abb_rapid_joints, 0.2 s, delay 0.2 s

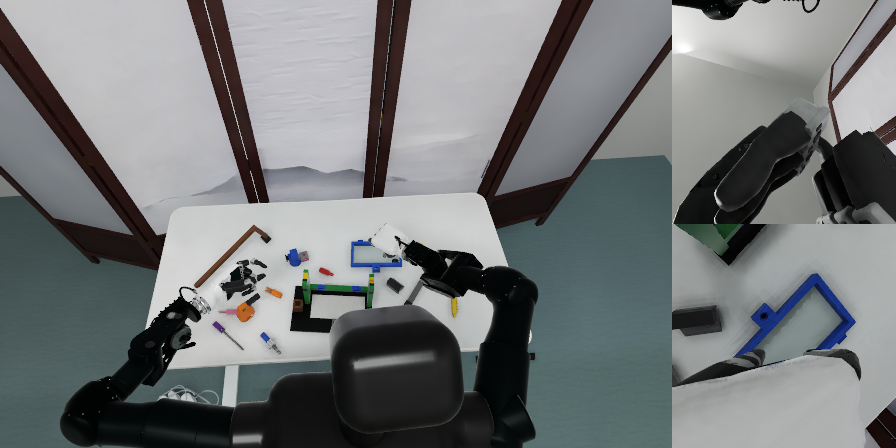R joints 88 -21 -32 68 -84 -15 -6, 539 -114 100, 13 13 -98, 74 64 19, 37, tips -18 137 187, -13 184 188, -25 143 149, -46 148 144, -68 151 138. L joints -31 71 -31 -98 8 -16 -15, 393 214 267, 14 -90 41, 94 0 -33, 26, tips 44 118 189, 45 183 194, 49 130 148, 69 134 140, 89 138 129. Camera -104 41 1182, 57 -2 -82, -4 -100 -1
T_ROB_R: MoveAbsJ [87.9,-20.9,-31.8,67.9,-83.6,-14.6,-5.6], vmax, fine, tool0;
T_ROB_R: g_MoveTo 36.6;
T_ROB_R: Set_thumb [-18.1,136.6,186.8];
T_ROB_R: Set_index [-13.1,184.4,188.4];
T_ROB_R: Set_middle [-25.0,142.7,149.1];
T_ROB_R: Set_ring [-46.3,147.7,143.6];
T_ROB_R: Set_little [-67.7,150.6,138.1];
T_ROB_L: MoveAbsJ [-30.6,70.6,-31.2,-97.9,7.5,-15.7,-14.6], vmax, fine, tool0;
T_ROB_L: g_MoveTo 25.6;
T_ROB_L: Set_thumb [44.2,117.9,189.1];
T_ROB_L: Set_index [44.8,183.4,194.1];
T_ROB_L: Set_middle [49.3,130.2,148.4];
T_ROB_L: Set_ring [69.3,134.3,140.1];
T_ROB_L: Set_little [89.4,137.9,129.4];

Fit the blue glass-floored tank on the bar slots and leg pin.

T_ROB_R: MoveAbsJ [90.7,-15.0,-36.0,58.0,-95.5,-18.1,11.3], vmax, fine, tool0;
T_ROB_R: g_MoveTo 43.2;
T_ROB_R: Set_thumb [-18.1,136.7,186.7];
T_ROB_R: Set_index [-13.1,184.3,188.4];
T_ROB_L: g_MoveTo 30.4;
T_ROB_L: Set_thumb [44.2,118.3,189.1];
T_ROB_L: Set_index [44.9,183.1,194.2];
